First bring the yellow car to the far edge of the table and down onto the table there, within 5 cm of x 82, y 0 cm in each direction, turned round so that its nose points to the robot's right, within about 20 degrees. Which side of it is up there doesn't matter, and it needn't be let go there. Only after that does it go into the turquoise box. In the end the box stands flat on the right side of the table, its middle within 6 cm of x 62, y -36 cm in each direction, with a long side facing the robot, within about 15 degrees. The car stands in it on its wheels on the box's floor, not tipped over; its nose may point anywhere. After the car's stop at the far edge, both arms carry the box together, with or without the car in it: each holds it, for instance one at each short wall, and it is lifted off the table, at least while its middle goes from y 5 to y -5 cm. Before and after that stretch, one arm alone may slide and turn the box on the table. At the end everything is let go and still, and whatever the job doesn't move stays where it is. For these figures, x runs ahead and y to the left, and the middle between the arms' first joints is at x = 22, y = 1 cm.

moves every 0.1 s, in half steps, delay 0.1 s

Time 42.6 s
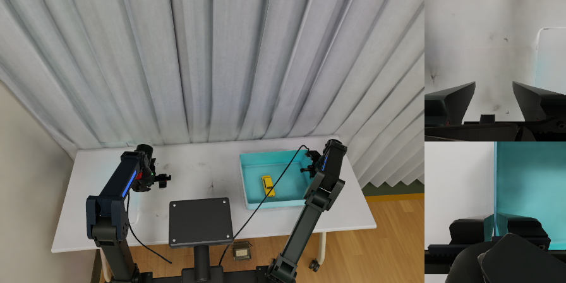C556 R613773378489599498401489490002 L438746351512599500401512494059

R503504490
R499506492
R497506494
R497504494
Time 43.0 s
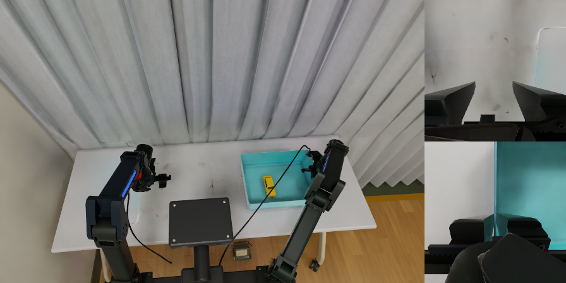C556 R614773378489599498401489490002 L438746351512599500401512494059

R497504494
R495504493
R497504494
R497504494
R497504494498500502540
R497504494498500502540
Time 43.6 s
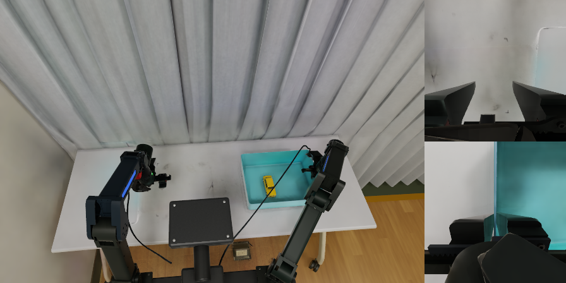C556 R614774377489599497401489491012 L438745351512599500401512494059

R496500498500500502540
R498494502500498500526
R496494504500498500513
R496494504500500500505
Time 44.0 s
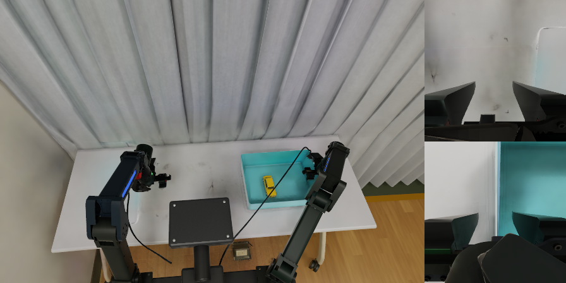C556 R615775375488599496401488491057 L438745351512599500401512494059

R495496506
R498496504
R500496504
R500486504
R500476504
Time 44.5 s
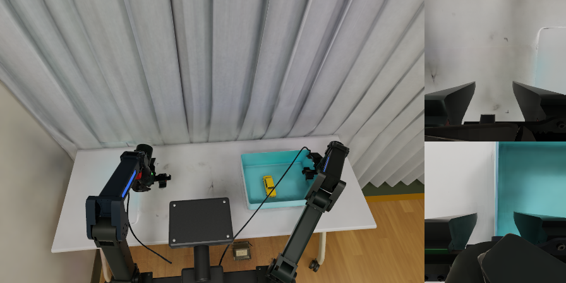C556 R615774376488599496401488491058 L438745351512599500401512494059

R498452500
R496430500500500498500
R491412489501500494500
R490402479501500490500
